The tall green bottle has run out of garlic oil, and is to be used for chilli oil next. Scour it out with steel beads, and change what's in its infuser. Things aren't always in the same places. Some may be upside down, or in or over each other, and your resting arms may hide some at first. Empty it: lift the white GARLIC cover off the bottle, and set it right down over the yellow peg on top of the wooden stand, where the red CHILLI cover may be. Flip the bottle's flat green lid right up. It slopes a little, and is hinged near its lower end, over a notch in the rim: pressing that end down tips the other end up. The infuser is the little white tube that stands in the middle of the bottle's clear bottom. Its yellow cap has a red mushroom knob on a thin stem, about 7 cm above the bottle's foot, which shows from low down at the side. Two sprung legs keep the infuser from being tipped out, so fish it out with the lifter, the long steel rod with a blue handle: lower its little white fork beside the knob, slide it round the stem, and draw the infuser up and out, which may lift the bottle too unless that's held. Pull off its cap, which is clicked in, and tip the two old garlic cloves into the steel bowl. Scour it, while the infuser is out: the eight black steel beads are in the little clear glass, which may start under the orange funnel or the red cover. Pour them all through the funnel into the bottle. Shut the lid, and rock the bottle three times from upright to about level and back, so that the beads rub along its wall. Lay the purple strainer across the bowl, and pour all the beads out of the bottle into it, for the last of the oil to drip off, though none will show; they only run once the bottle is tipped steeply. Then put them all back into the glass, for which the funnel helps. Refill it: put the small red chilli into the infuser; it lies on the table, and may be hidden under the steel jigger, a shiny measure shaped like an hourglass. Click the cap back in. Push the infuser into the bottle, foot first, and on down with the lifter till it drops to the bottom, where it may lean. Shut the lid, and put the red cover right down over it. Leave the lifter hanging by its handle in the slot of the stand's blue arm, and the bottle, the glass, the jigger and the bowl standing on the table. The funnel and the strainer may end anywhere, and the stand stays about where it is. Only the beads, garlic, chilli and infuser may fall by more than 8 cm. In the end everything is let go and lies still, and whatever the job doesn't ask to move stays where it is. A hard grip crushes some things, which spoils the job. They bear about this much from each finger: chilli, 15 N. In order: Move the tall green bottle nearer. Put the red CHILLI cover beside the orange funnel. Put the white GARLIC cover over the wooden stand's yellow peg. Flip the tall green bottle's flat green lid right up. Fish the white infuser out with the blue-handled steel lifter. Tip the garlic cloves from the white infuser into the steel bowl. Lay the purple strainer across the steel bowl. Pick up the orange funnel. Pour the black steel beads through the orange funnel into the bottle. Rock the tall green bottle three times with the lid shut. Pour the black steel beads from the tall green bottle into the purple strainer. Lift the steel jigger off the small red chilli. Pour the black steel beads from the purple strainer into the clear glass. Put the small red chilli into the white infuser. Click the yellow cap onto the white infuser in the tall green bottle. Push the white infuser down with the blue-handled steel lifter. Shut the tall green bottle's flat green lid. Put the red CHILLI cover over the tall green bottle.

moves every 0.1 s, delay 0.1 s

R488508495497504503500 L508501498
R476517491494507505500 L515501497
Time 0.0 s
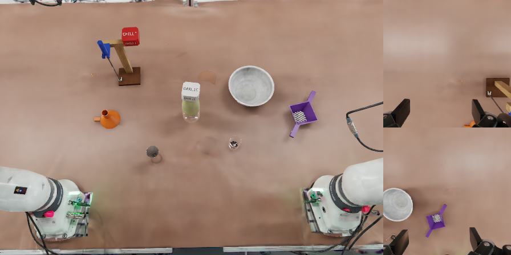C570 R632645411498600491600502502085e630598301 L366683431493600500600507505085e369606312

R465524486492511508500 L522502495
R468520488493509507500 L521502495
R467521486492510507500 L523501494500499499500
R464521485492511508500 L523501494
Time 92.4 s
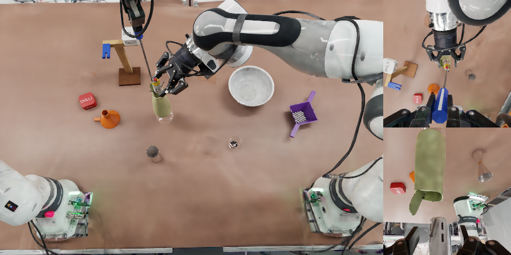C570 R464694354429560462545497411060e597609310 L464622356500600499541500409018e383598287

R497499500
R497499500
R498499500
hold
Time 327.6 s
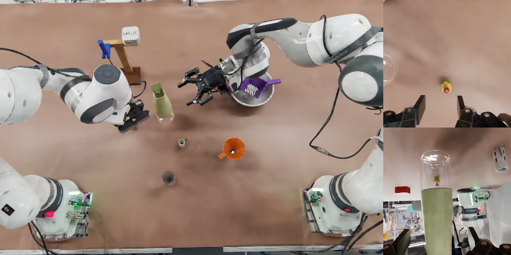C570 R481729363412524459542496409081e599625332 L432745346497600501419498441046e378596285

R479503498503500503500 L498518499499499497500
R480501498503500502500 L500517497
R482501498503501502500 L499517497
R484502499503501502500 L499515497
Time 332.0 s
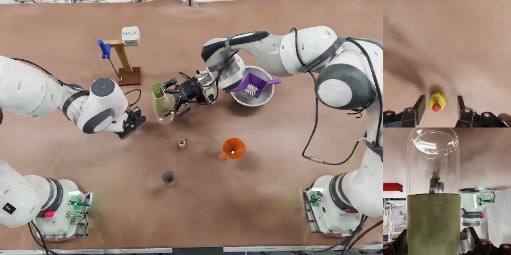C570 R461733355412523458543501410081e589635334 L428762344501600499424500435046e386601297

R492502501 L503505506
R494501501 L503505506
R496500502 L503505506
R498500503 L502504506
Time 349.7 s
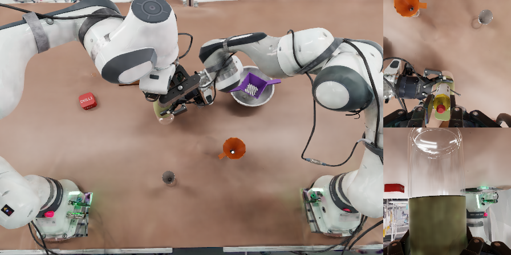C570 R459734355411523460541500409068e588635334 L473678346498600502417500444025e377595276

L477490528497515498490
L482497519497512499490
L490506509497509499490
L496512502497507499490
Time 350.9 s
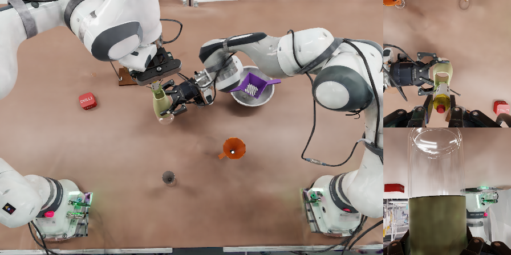C570 R459734355411523460541500409068e588635334 L465683356497600500410497457025e377595279

L501508498500503497490
L501505498500503497490
L501503498500503497490
L501502498500503497490
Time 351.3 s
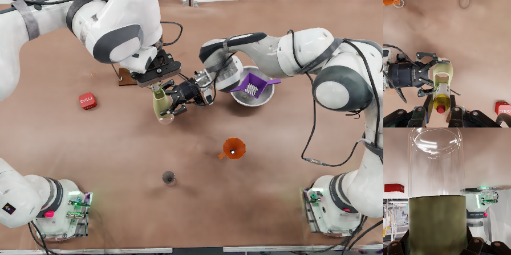C570 R459734355411523460541500409068e588635334 L465685356497600500410497457025e378595279

L501502498500503497490
L500502498500503497490
L500501497499502497490
L499500496
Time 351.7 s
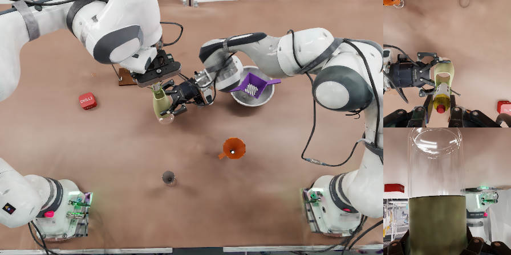C570 R459734355411523460541500409068e588635334 L465686357498600500409499459025e377595279

L499498496
L498497497
L498496497
L499497498
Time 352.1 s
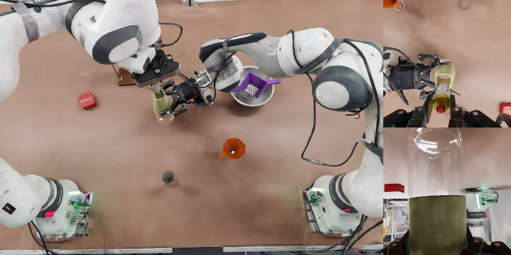C570 R459734355411523460541500409068e588635334 L465686356500600499408500460025e377595279

L499499499
hold
hold
hold
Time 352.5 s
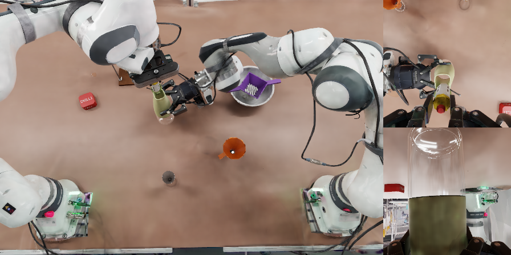C570 R459734355411523460541500409068e588635334 L465685356500600499409500460025e376595278

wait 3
L504504501
L507508500500498500490
L506508500
L506507500
L506512500
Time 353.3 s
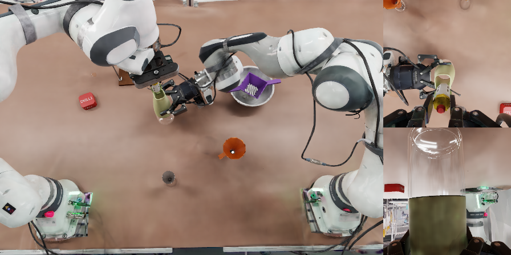C570 R459734355411523460541500409068e588635334 L465686356501600500409500460025e376595278

L506517500
L506523500
L505527499
L505528499
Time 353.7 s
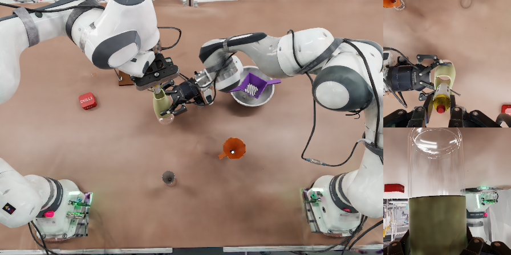C570 R459734355411523460541500409068e588635334 L465691356501600500409501459025e377595279

L505527499
L505525499
L506524498
L506522498
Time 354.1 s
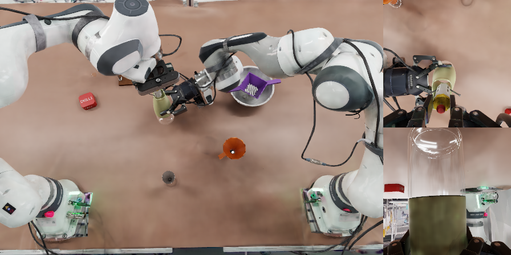C570 R459734355411523460541500409068e588635334 L465697356501600499409501459025e378596280

L506522497
L505522497
L505526496
L505530496
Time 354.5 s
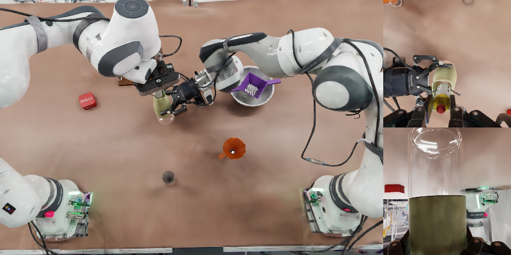C570 R459734355411523460541500409069e588635334 L465697356502600500409501459025e378596280

L504532496
L504535495
L503538494499498502490
L502539494498498502490
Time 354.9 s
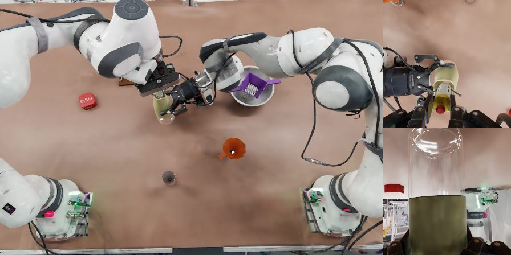C570 R459734355411523460541499409069e588635334 L466701357503600501409503460025e379596281

L502529494498498503490
L504517496499498502490
L504508497
L504504498
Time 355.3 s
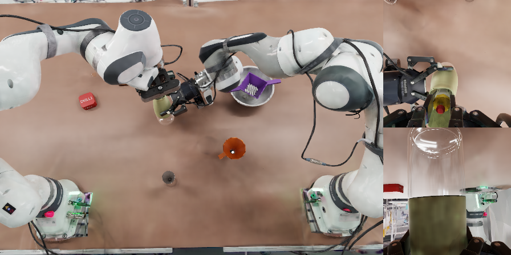C570 R459734354412523459542499409069e588635334 L465707356502600499409501460025e380596283

L504503498
L504503498
L504503498
L504503498
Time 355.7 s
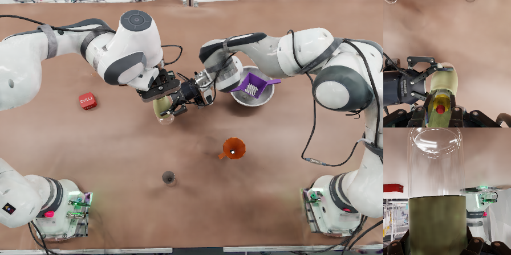C570 R459734354412523459542499409069e588635334 L465708355502600499409501458025e380596283

L503502500
L502501502
L501500503
L501500503
